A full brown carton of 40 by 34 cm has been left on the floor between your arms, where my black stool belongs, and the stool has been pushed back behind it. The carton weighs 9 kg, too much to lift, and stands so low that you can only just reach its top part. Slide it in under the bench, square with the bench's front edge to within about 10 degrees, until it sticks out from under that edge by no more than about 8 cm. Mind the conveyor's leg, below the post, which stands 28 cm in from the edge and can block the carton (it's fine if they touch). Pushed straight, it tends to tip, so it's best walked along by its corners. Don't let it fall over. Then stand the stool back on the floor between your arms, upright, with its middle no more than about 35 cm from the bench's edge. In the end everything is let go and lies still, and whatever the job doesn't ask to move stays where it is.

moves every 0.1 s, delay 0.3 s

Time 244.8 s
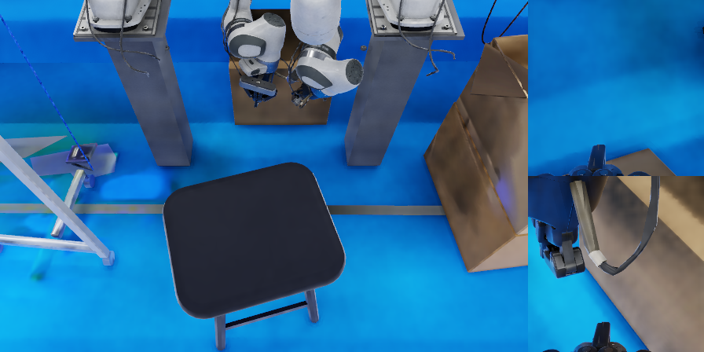C559 R525779499459578548562485577000e540616446 L490799502482598490404485525000e478626511

R492487489497495501500 L487504495498501503500
R494488492497496501500 L489504497
R495488494498498500500e511492488 L492504498
R497489496e510492489 L494503499
R498489496 L496503500
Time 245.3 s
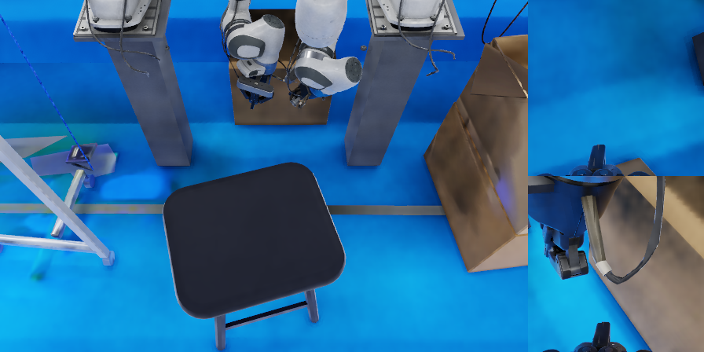C559 R522778497457578545558486580000e543615443 L487799500478597488405481525000e478626512

R498490495 L496503500
R499490495 L496503500
R499491496 L497503500
R499492497 L498502500
R500495499
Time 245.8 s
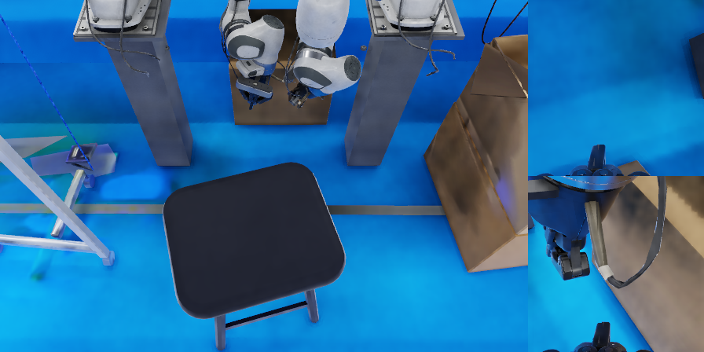C559 R521777496457578544558486581000e544615442 L486799500477597488405481525000e478627512

R500498501
hold
R500501502
hold
R500502500
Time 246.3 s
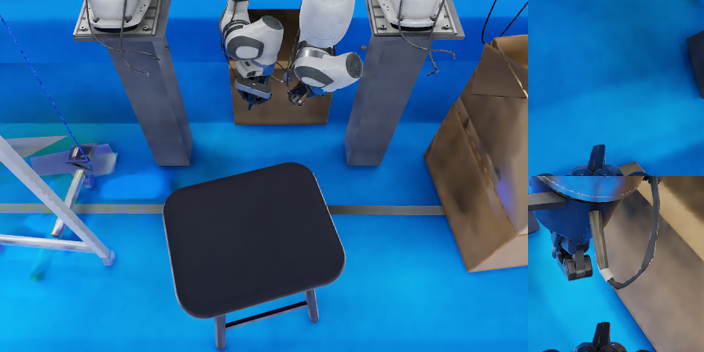C559 R521775495456579543557487581000e546613440 L485800500477597488406481526000e478627512

R500502500
R500502500
R500502500
R500502500
R500502500
R500502500 L500500500501499500500e500500498
R500502500 L498500499501497501500e501500496
R500502499 L496500497502494503500e501499493
R500502499 L492499495503490504500e502499490
R500502498 L488499492504486506500e503498485
R501502498 L485498489505482508500e504497480
R501502499 L481497486507478510500e504496475
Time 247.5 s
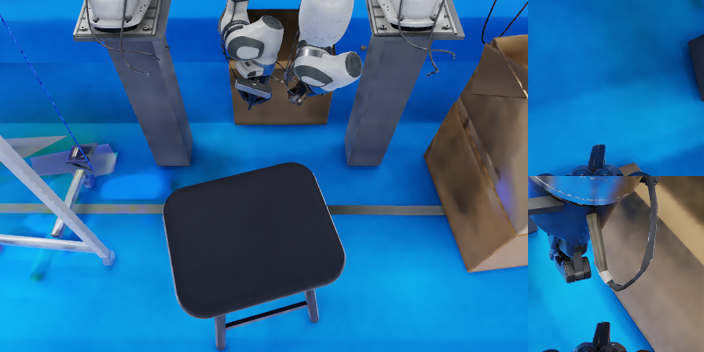C559 R521775496456579544558487581000e546613440 L485800500477596487405480523000e478627511

L479495483508475512500e505495472
L477493481509472513500e505493469
L475492479510469514500e504492467
L474490476511466515500e504491465
L472487473512464515500e504489463
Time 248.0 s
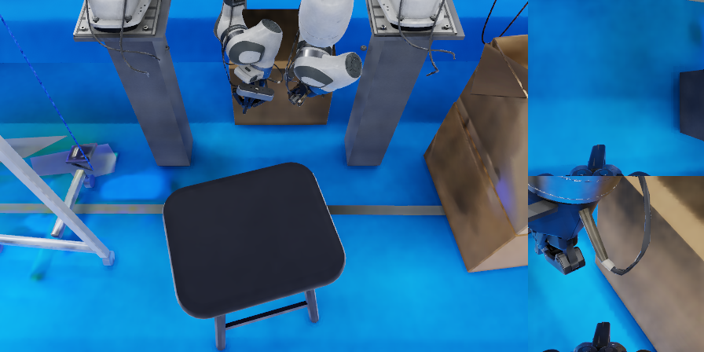C559 R521775495456579543558488581000e546613440 L479800495471594484405470497000e478627507

L471485470512462516500e503488461
L470483467513460517500e502486460
L470481464513459518500e501485459
L470480462513457518500e500484458
L471479459514456519500e499484457
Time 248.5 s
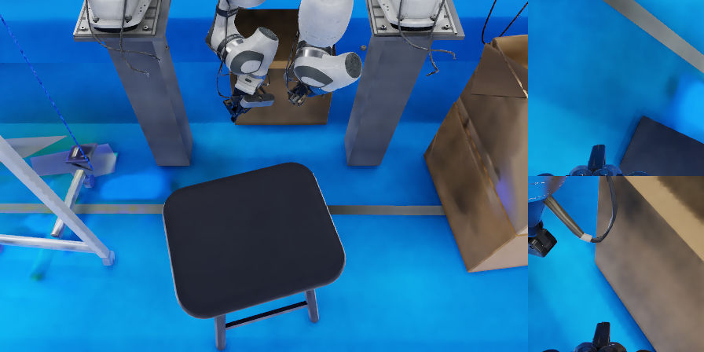C559 R521775496456579543557487581000e545613440 L469799484463590478423457453000e478627496

L471479458514456519500e497483456
L473479456514455519500e495483455
L475479455513455519500e493483455
L477479454513455519500e491483455
L480480454512455519500e490483455
